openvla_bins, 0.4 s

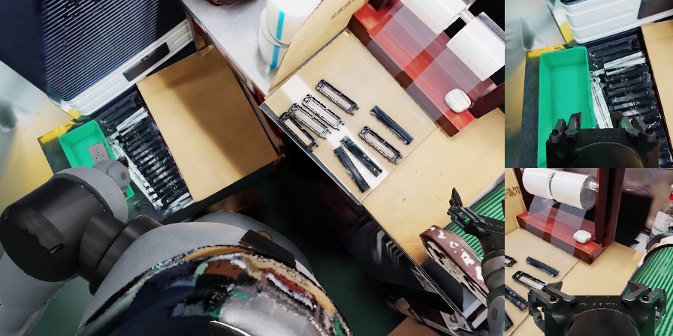R 472 54 847, 17 -64 75, 97 24 -2, 102. L -431 -16 1256, -28 -16 95, 91 -37 21, 46. Camera 998, 0 -19 -98

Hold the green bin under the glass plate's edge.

128 128 128 128 128 128 255 123 132 145 126 126 115 113
